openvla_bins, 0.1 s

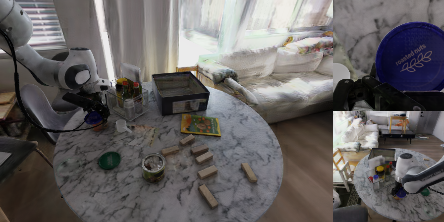R -335 44 853, -2 82 57, -88 -28 38, 89. Camera 569, 1 -82 -58

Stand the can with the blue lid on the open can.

128 128 128 128 128 128 254
